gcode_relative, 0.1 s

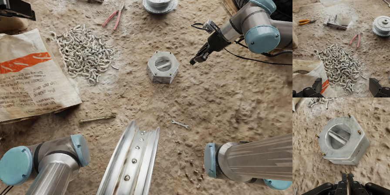R 446 -212 132, -17 48 -86, 83 -41 -39, 6. L 382 343 450, 51 0 -86, 1 -100 1, 88. Camera 72 3 770, 29 0 -96, 2 -100 0

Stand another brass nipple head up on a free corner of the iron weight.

T1 G91 G1 X5.1 Y12.2 Z-2.2 A1.0 B-2.0 C1.3 S0.5
T2 G91 G1 X0.0 Y0.0 Z0.0 A0.0 B0.0 C0.0 S87.6
